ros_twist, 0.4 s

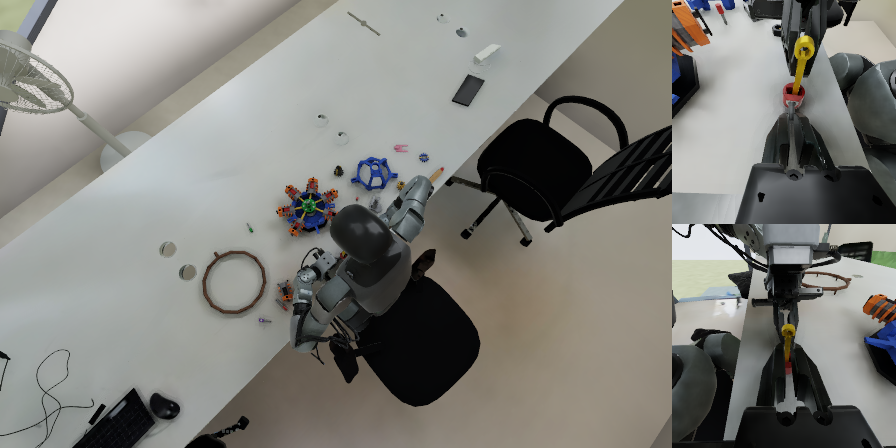R 103 -7 53, 12 95 -28, 99 -13 0, 5. L 110 36 21, -6 -81 -59, -100 6 1, 6. Camera -76 196 1235, 23 -20 -95, -68 -74 -1

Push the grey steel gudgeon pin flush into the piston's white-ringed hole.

right_twist: {linear: {x: 0.000, y: 0.000, z: 0.000}, angular: {x: 0.00, y: 0.00, z: 0.00}}
right_gripper: {position: 0.000}
left_twist: {linear: {x: -0.002, y: -0.015, z: 0.000}, angular: {x: 0.00, y: 0.00, z: 0.00}}
left_gripper: {position: 0.000}
